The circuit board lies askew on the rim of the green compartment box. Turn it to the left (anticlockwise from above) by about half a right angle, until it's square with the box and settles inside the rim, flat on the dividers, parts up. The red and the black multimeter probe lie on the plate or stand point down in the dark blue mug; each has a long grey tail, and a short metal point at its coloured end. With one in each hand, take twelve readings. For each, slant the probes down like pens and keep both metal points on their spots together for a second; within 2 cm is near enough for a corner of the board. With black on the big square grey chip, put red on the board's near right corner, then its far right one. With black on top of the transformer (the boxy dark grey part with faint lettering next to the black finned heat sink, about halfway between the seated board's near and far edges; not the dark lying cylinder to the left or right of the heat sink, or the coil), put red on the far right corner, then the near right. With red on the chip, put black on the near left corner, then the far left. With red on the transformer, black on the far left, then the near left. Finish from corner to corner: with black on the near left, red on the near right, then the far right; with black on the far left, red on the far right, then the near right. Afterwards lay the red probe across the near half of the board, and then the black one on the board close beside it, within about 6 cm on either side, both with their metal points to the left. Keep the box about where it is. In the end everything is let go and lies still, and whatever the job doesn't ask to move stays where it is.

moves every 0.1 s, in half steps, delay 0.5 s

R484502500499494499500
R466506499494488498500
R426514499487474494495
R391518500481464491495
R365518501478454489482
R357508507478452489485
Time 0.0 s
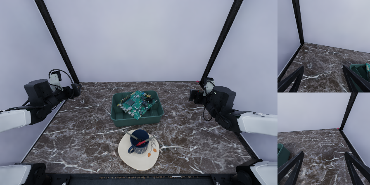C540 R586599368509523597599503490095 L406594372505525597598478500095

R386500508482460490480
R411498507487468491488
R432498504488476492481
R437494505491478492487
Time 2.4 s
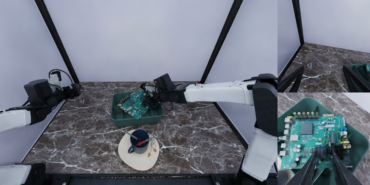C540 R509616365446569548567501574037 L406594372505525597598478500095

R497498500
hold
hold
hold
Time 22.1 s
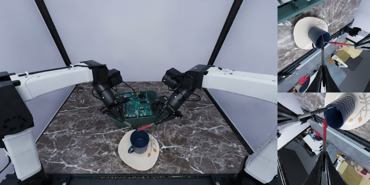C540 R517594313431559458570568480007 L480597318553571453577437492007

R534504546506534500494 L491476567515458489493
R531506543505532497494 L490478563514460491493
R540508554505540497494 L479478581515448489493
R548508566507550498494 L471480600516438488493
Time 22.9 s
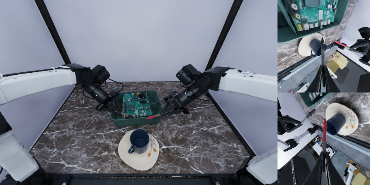C540 R524593324422558479561569462007 L477597330569568476572432516007

R517510517503512497494 L495472539514482493493
R515510510504510496494 L493474532512486495493
R515512510504508496494 L492476527513488498493
R515512510505508497494 L492474527513488498493
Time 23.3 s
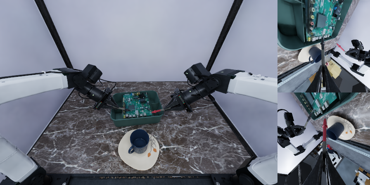C540 R529593331419558495553570452007 L473598338574566493565430530007

R515508508504506498494 L493476523513490498493
R510502506 L495482517508494497493
R504498504 L499490510
L502500504
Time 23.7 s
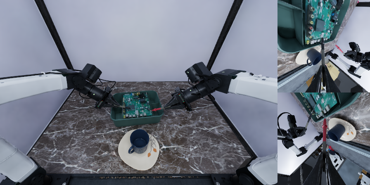C540 R529593332419558497552569450007 L474598340575566496563429532007

hold
hold
hold
hold
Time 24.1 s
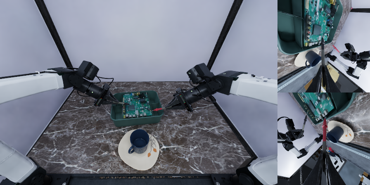C540 R531594333419559500551570450007 L473595342576565503561427530007

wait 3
R494500500
R489500504499498499494 L503502500
R481514513494496498494 L506508505
R473526519491496495494 L510512509497502503493
R471534520490496494494 L512518513495502503493
R473528519491496495494 L515520516495502503493
R484514515497498497494 L505520510495500503493
R489506512499498499494 L497518503
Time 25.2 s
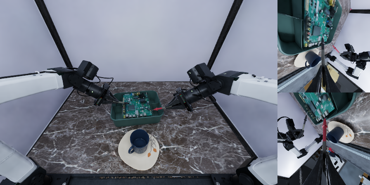C540 R531595333419559500551570450007 L473595343576565503561427531007

R495502506 L494512498497498503493
R496504502499498499494 L493512496
R499508499497500497494 L491514495496498502493
R503512497 L490518494495498503493
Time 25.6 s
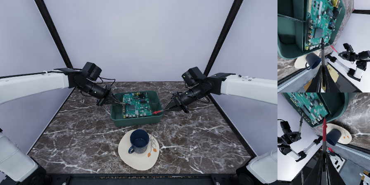C540 R530602335422562496554564445007 L474599345575566501562429533007

R503512497 L493516493
R503510497 L491514495
R500506497 L493512496
R500504497 L494510495
R500504497 L494510495
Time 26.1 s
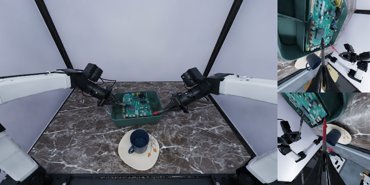C540 R530603335422562495554563445007 L474601345574567500563430534007

R500504497 L494510495
R500504497 L494510495
R500504497 L494510495
R499504499 L494510495
R500504497 L494510495
R499504499 L494508498
R500504497 L496504499
R499504499 L496504499
L496504499
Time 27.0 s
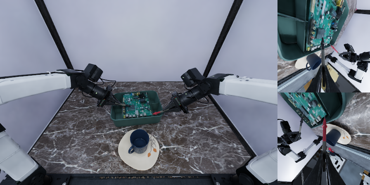C540 R530603335422563495554563445007 L474601345574567499563430535007

L496502499
L496504499
L496504499
L497502500
L499502499
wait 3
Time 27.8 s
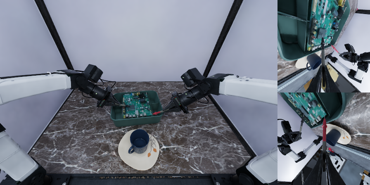C540 R530603335422563495554563444007 L474602345574567499563431535007

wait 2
R505480494507500504494
R508456488515500508494 L500500500
R508456488512500508494
R506460487512500508494
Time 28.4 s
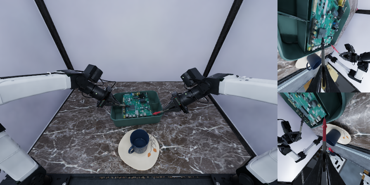C540 R530603335422563495554563444007 L473602345574567499563431535007

R501466490510498509494
R498472493509498508494
R498474493509498508494
R498474493509498508494
R498474493509498508494
R498482496506498508494
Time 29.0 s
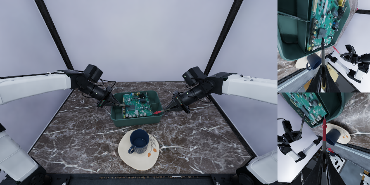C540 R531601335423563497554563445007 L473602345574567499563431535007

R495486509505498507494
R491488522503500505494
R483476552506502505494
R480464583509504508494
R471460626510508509494
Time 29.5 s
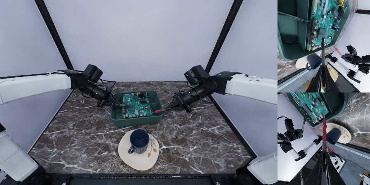C540 R531598334422562499553566447007 L473602345574567499563431536007

R472466649510510509494
R472480659509510508494
R472492659509510508494
R476504642507508507494
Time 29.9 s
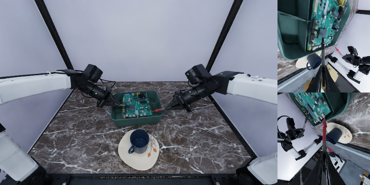C540 R530596337421561501552568449007 L473602345574567499563431536007

R481514627506506505494
R486522594502504504494
R492528570500504503494
R498530541496502502494
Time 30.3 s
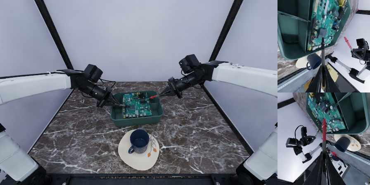C540 R525593359420559508548571449007 L473602345574567499563431536007

R499526531
R502520528499502501494
R506518527499502501494
R510516525497504503494
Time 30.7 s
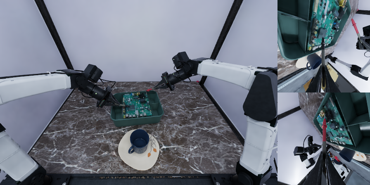C540 R522598373420559510546572448007 L473602345574568499563431536007

R512518526496504502494
R513518528
R513520525
R510516522
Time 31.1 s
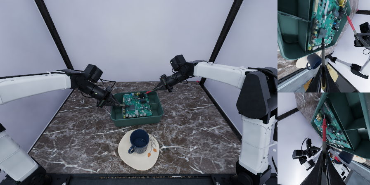C540 R522602374421560508547570446007 L473602345574568499563432536007

R507510519
R505506518
R503506518
R503506518
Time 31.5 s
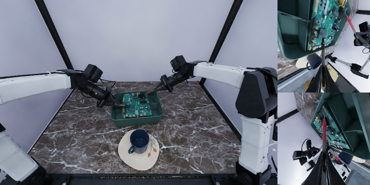C540 R523603375421561509547569445007 L473602345574568499563432536007

R503504518
R504504517
R504504511
R503504505
R503504503
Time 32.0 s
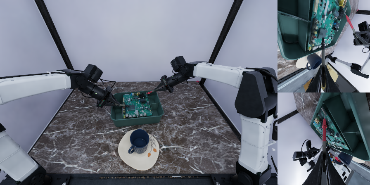C540 R523603376421560509546569444007 L473602345574568499563432536007

R501504501
R501504501
R501504501
R501504501
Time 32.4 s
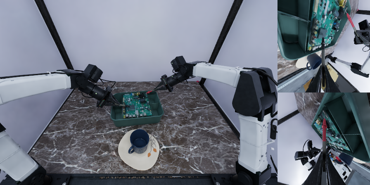C540 R524604378420559508545569444007 L473602345574568499563432536007

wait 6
R501502501 L498476496508502497493
R499498501 L495452490514502493493
L495454490514500493493
L495456490514500493493
L498458490509502492493
R500500497 L499466489508504491493
R500500497 L501470490505504491493
R498500496 L502470489505504491493
R500500494 L502472489505504491493
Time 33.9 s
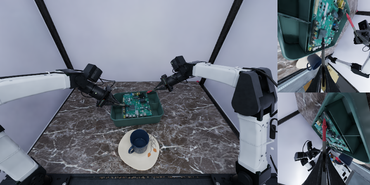C540 R524604379420559509545570445007 L473600345573568502563431535007

R500500494 L502478489504504493493
R500500497 L517482502504506493493
R500500497 L532488518502508494493
R500500497 L555488541505508494493
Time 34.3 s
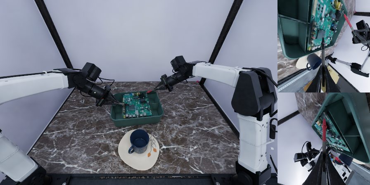C540 R524604379420559509545570445007 L472599345573568503563430534007

R500500497 L576482565508510494493
L586500568507512495493
L587518571503512497493
L564536554499508501493
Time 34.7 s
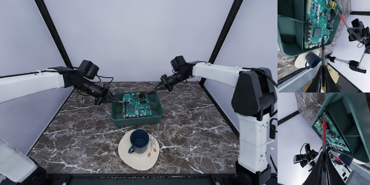C540 R524604379420560509546570445007 L472595344575566504561428532007

L548542540496506502493
L525538520495504503493
L512528511
L507522507497502503493
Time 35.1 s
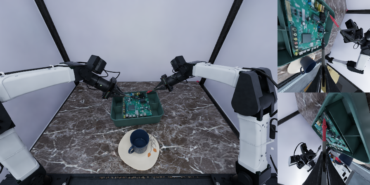C540 R524604379420560509546570444007 L483593354577563503561425526007

L506522505
L503526505496502502493
L503528505
L503530505
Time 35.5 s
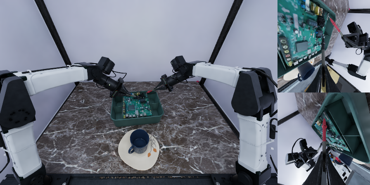C540 R524604379420560509546569444007 L487598358577564501562426527007

L504528504
L504528504
L504526504
L504526504
L504524504
L504516504
L503514503
L503512503
L503506503
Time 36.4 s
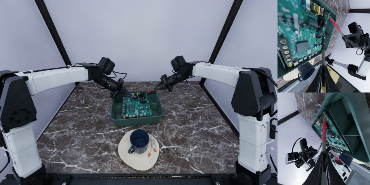C540 R524604378420560509546569444007 L488599358576565500562427528007

L501504501
L500504503
hold
hold
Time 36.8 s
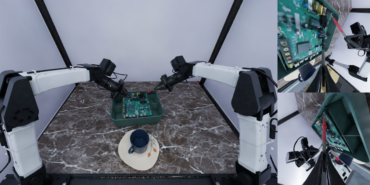C540 R524604378420560509546569444007 L488601358576565498563427528007

hold
hold
R501474496506500502494 L499500501
R502450491510500504494 L500500503
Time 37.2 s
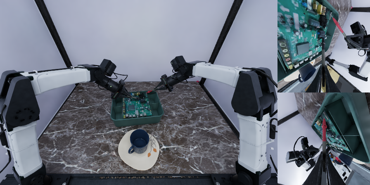C540 R524604378420560509546569444007 L488601358576564498562427527007

R502452491510500504494
R502454491510500504494
R501456493510500504494
R500456497512500505494
R500456497512500505494
R500456497512500505494
R500460497512500505494
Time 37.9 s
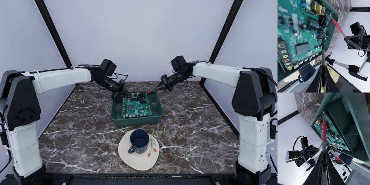C540 R524604378421560508546568443007 L489601359577564498562427527007

R500470500510500504494
R499488499506500502494
R497504497
R500504473
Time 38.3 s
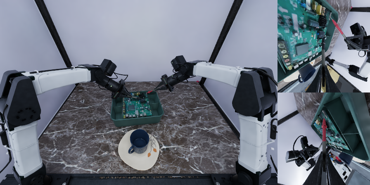C540 R524602377420560509546569444007 L489601359577564498562427527007

R503492449500496500494
R506478412501492499494
R506464391504490501494
R504478365501486499494
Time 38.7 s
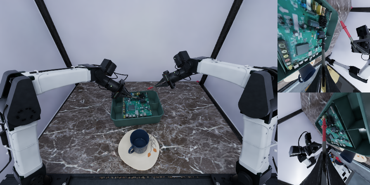C540 R525596377419558512544573447007 L489601359576565498562427527007

R505496358499486499494
R505514368497486497494
R507526381496486496494
R503538415494488495494
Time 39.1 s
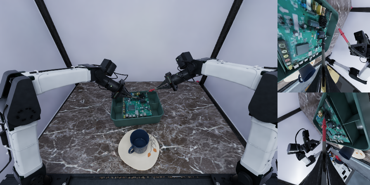C540 R527593366419558510545572447007 L488601359576565498562427527007

R499546441491490495494
R496556475488494492494
R493564493485496490494
R489562506487498491494
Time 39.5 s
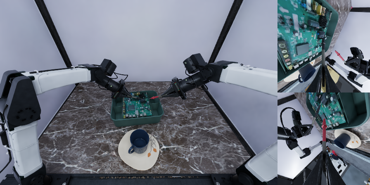C540 R528589343418558504549572451007 L488601359576565498562427527007

R488566511485498490494
R495568509485498490494
R500564506485500490494
R506556502487500491494
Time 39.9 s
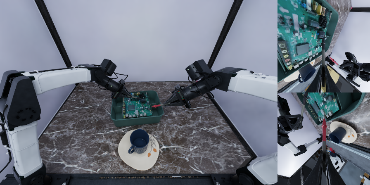C540 R529592335419559500551570451007 L488601359576565498563427527007

R508556497488502492494
R510556495488502492494
R511554496488502492494
R509538502491502495494
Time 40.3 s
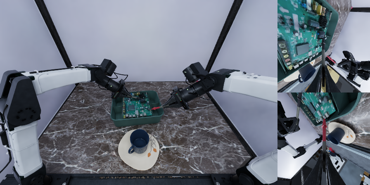C540 R528596336420561498553567448007 L488601359576565498563427527007

R505530507494502495494
R505528507496502496494
R503526508496502496494
R503526508
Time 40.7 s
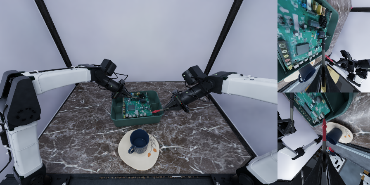C540 R529601334422562495554564445007 L488601359576565498563427527007

R503526508496502496494
R503526508496502496494
R503526508496502496494
R503524505496502496494
R503524505496502496494
R503520505
R502512504
R501504501
hold
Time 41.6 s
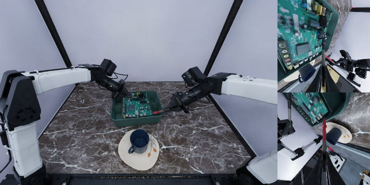C540 R529601334422562495554564445007 L488601359576565498563427527007

hold
hold
R505480494506500502494 L498476496505500497493
R508456488513500506494 L497452492510500495493
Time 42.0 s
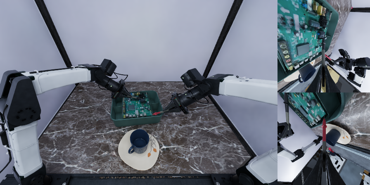C540 R530603335422563495554563444007 L488601359576565498563427527007

R508458488513500506494 L497452492510500495493
R506460490512500505494 L498456493509500492493
R504468493509498505494 L505460497511502491493
R501478493504498504494 L507466498509504490493
R501480493 L508472499508504491493
R501480493 L510472498506504490493
R500480494 L510472498506504490493
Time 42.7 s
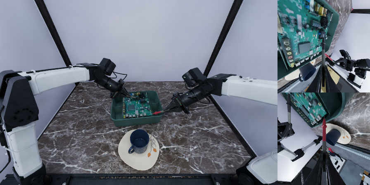C540 R530601334422562498553565446007 L487599358575567500564428528007

R500482494 L510474498506504490493
R486476501504496504494 L501478487505504491493
R472472510506492505494 L492486479502504494493
R445462523510488506494 L469490451499502499493
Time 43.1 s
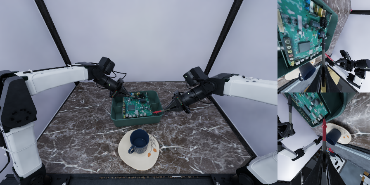C540 R531600334422562498553565446007 L487599358575567501564428528007

R419452538513484509494 L452488434497500500493
R395468549510480506494 L431490412497498500493
R384484552506480505494 L422488401499496499493
R387502552504482504494 L419500402
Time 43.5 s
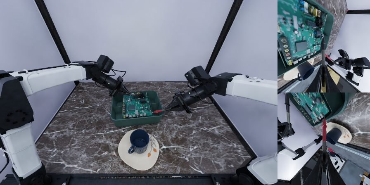C540 R531598334421562499553566447007 L486595357577564502562425526007

R394514548503484503494 L419508410500494500493
R414524536500486503494 L439526433496494502493
R428532530499490501494 L453538450492496503493
R452536519496492499494 L476550482488496505493
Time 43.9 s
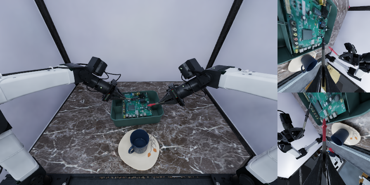C540 R519592341419559497554571455007 L478593343577564502562426526007

R464532511496494499494 L489556501484498510493
R473524506 L499554513484498510493
R480520501497496500494 L503552518484498510493
R484518500 L498552514485498508493
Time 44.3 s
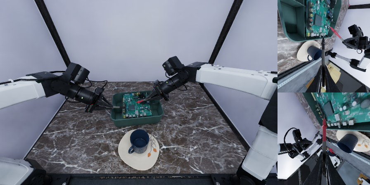C540 R507596348420559492557571458007 L467592329577563505560425527007

R484522500496496499494 L492546512486496507493
R486526498 L488540505489496506493
R487528497494496498494 L485540502489496506493
R486526495496496499494 L486538498489496506493
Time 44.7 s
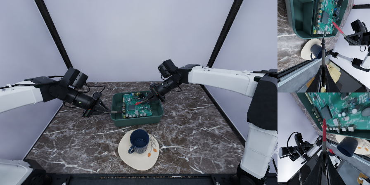C540 R506600349421560490558569456007 L465597328575566502562428531007

R486522495 L486534498489496506493
R486520495 L489526501492496503493
R484518494 L492520503495498503493
R484520494 L493514505495498503493
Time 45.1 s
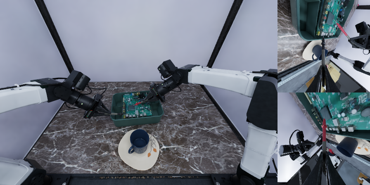C540 R506600349421561490558568456007 L465600328574567500563430534007

R486516495 L496510504
R489512498 L496510504
R489510498 L496510504
R489508498 L496510504
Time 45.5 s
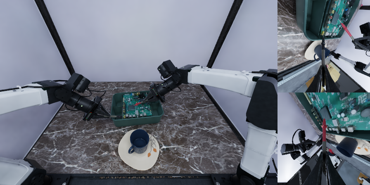C540 R506601349421561490558568456007 L463603327573568499564432536007

R491506498 L495510506
R491506498 L496510504
R496504499 L497510503
R499504499 L499510501
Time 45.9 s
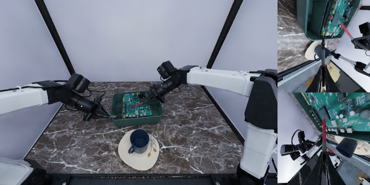C540 R505602349421561489559567455007 L463603327573568499564432536007

R501504499 L501506501
R503504500 L500502500
R503504500
R503504500
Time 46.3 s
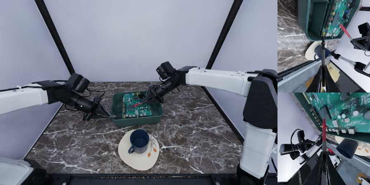C540 R504602349421560488558568456007 L463603328573568500563432537007

R503504500
R503504500
R503504500
R503504500
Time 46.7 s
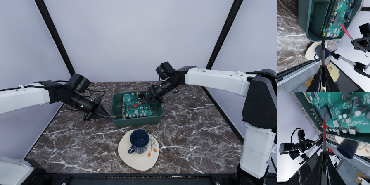C540 R504602349421560488558568456007 L463604328573568499564433538007

R503502500
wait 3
L497480495508500497493
L494458489515500492493
L494460489515500492493
L495464493515500492493
L499480499511500494493
L500492500505500497493
L500494503505500497493
L500494503505500497493
